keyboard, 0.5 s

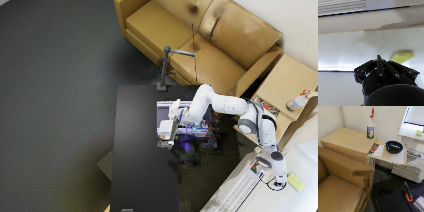R 892 1668 41, 40 78 -49, 77 0 63, 0. Camera 1757, 0 93 37, 100 0 0

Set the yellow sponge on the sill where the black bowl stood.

> d52 r29 w26 i2 j2 z53
